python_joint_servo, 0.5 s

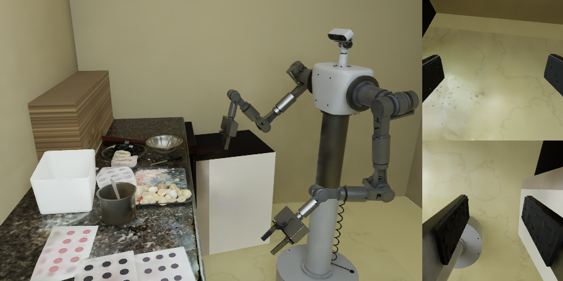R joints 136 -84 -88 -89 4 124 -3, 519 -353 90, 20 0 -98, 1 -100 0, 48. L joints -81 -89 104 -101 16 45 -20, 564 422 -82, 75 0 -66, -1 -100 -1, 94. Torso joints 428. Base. Camera 1157 1588 872, -26 -90 -34, -96 27 0
right.servo_j([2.369, -1.470, -1.529, -1.560, 0.075, 2.157, -0.056])
right.gripper.move(0.048)
left.servo_j([-1.417, -1.550, 1.818, -1.762, 0.285, 0.790, -0.341])
left.gripper.move(0.094)
torso.move(0.428)
base.move(0.000, 0.000, 0.000)

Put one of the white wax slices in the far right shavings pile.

right.gripper.move(0.047)
base.move(0.024, -0.007, 0.038)
